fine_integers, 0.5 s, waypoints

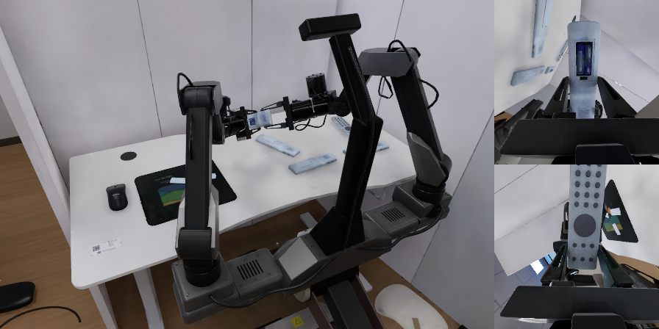R 372 -3 197, 42 87 -25, -50 -1 -87, 49. L 425 10 164, 39 -90 -22, 53 2 85, 49. Camera -472 418 694, 75 -31 -59, -39 -92 0
37157,-298,19688,-16409,8024,126,4937,42493,1044,16355,16073,7966,-760,4897

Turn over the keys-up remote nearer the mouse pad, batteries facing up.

37105,-251,19714,-16410,8028,128,6758,42334,897,16151,16107,7961,-837,3566
